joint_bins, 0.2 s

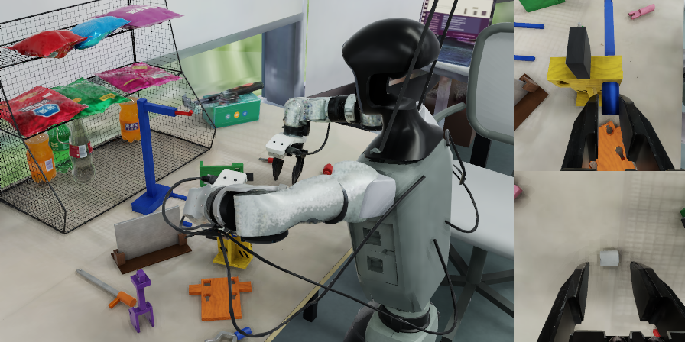R joints -67 -56 58 38 9 1 78, 324 -204 33, 0 29 -96, 100 2 0, 42. L joints -101 93 -112 -17 -64 4 -42, 244 116 104, 13 -68 -72, -98 -20 1, 17. Camera -261 819 710, 48 -73 -49, -84 -55 0

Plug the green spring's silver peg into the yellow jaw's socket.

143 127 115 119 149 131 119 160 128 128 128 128 128 128 128 0
